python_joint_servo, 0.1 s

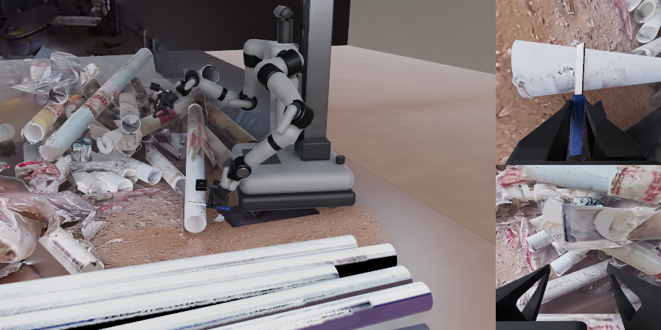R joints 0 19 4 -126 8 73 0, 592 -277 349, 74 -12 -66, 2 -98 21, 89. L joints 18 70 -21 -108 72 17 -9, 358 249 96, 47 -47 -75, -9 -87 49, 20. Torso joints 60. Base. Camera 406 2010 901, -10 -93 -34, -99 11 0
right.servo_j([-0.007, 0.337, 0.063, -2.194, 0.132, 1.269, -0.008])
right.gripper.move(0.089)
left.servo_j([0.318, 1.220, -0.363, -1.890, 1.262, 0.289, -0.160])
left.gripper.move(0.020)
torso.move(0.060)
base.move(0.000, 0.000, 0.000)

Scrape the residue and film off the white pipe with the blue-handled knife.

left.servo_j([0.301, 1.223, -0.354, -1.850, 1.263, 0.319, -0.210])
left.gripper.move(0.000)
